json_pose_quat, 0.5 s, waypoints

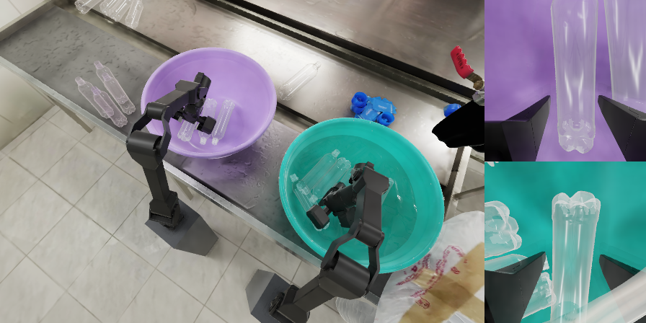R 309 -158 65, -25 27 -93, -92 23 32, 66. L 316 415 55, -5 34 -94, 29 -90 -34, 60. Camera 21 -53 840, 34 23 -91, 59 -81 1
{"right": {"position": [0.309, -0.158, 0.065], "rotation": [0.019, 0.593, -0.783, -0.188], "gripper": 0.066}, "left": {"position": [0.316, 0.415, 0.055], "rotation": [0.173, -0.973, -0.150, 0.001], "gripper": 0.060}}

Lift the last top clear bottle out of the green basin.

{"right": {"position": [0.306, -0.156, 0.056], "rotation": [0.019, 0.594, -0.782, -0.188], "gripper": 0.067}}
